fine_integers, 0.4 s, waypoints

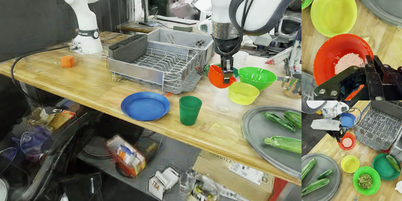R 601 13 136, 2 -29 -96, -78 59 -20, 7. Camera 190 516 440, 74 -38 -55, -45 -89 1
60086,1311,13589,13045,-27020,4179,704

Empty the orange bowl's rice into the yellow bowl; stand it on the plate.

60597,-174,18239,9319,-29320,239,27
